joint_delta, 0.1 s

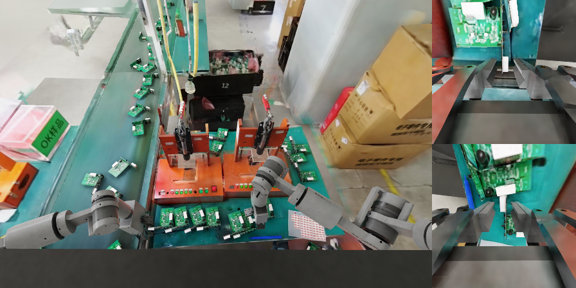R joints 121 -94 -125 -71 15 98 -43, 361 -171 -9, 1 -13 -99, 99 11 -1, 29. L joints 85 81 -42 -97 -16 79 20, 322 278 -12, 0 -12 -99, -100 -7 0, 30. Torso joints 117. Base. Camera 106 0 885, 59 1 -81, 0 -100 -1

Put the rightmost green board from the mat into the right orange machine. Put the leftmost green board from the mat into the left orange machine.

R500498498507499494500502 L500500500500500500500501 B500500500
